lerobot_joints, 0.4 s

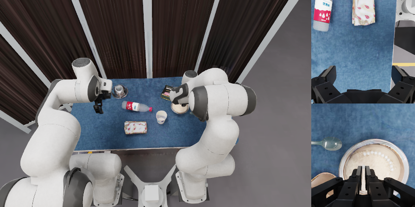R joints -7 10 6 -144 -5 154 135, 463 -254 85, -1 -2 -100, -7 100 -2, 5. L joints 1 -40 0 -153 0 112 46, 333 252 318, -1 0 -100, -100 0 1, 85. Camera -171 -18 1139, 52 -3 -85, -4 -100 1
{"right_j1.pos": -7.3, "right_j2.pos": 9.8, "right_j3.pos": 6.3, "right_j4.pos": -144.3, "right_j5.pos": -5.4, "right_j6.pos": 153.6, "right_j7.pos": 135.1, "right_grip.pos": 6, "left_j1.pos": 0.5, "left_j2.pos": -39.6, "left_j3.pos": 0.1, "left_j4.pos": -152.6, "left_j5.pos": -0.2, "left_j6.pos": 112.5, "left_j7.pos": 45.5, "left_grip.pos": 100}

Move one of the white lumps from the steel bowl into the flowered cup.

{"right_j1.pos": -4.4, "right_j2.pos": -2.6, "right_j3.pos": 11.5, "right_j4.pos": -150.0, "right_j5.pos": 1.0, "right_j6.pos": 147.4, "right_j7.pos": 126.6, "right_grip.pos": 0, "left_j1.pos": 0.5, "left_j2.pos": -39.6, "left_j3.pos": 0.1, "left_j4.pos": -152.6, "left_j5.pos": -0.2, "left_j6.pos": 112.5, "left_j7.pos": 45.5, "left_grip.pos": 100}
